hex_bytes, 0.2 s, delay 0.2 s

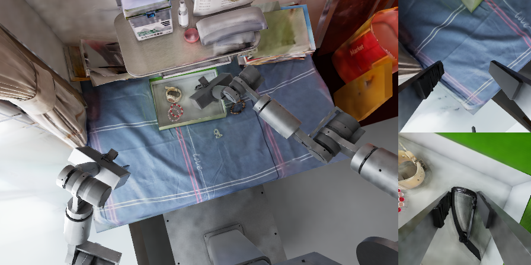R 15 1161 423, -31 87 39, 78 0 62, 37. L -277 1026 106, 14 97 22, 85 0 -53, 70. Camera 1198, 0 98 20, 100 0 0

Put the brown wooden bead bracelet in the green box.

8018047F880080080078A800800800800800800466
